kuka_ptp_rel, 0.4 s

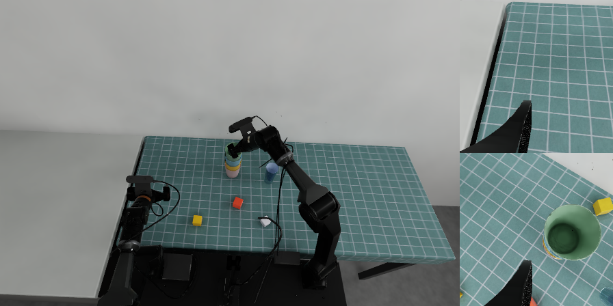R joints 36 107 -111 0 63 0, 402 -5 298, 44 32 -84, 59 -81 0, 99. L joints 7 38 -28 -1 32 1, 231 325 218, 76 6 -65, 8 -100 0, 99. Camera -184 27 1086, 57 1 -82, 6 -100 3

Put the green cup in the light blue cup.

R: GRIP(99.8)
L: GRIP(99.8)
